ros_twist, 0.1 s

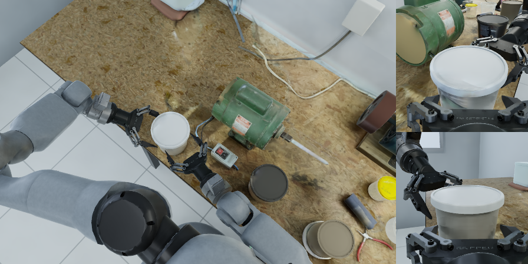R 248 379 74, 24 95 -21, 97 -24 0, 101. L 235 440 77, 41 -77 -50, -88 -47 0, 102. Camera 26 109 1034, 28 23 -93, 64 -77 0

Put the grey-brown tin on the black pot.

right_twist: {linear: {x: -0.016, y: -0.053, z: 0.009}, angular: {x: 0.00, y: 0.00, z: 0.00}}
right_gripper: {position: 0.102}
left_twist: {linear: {x: -0.019, y: 0.044, z: 0.032}, angular: {x: 0.00, y: 0.00, z: 0.00}}
left_gripper: {position: 0.102}
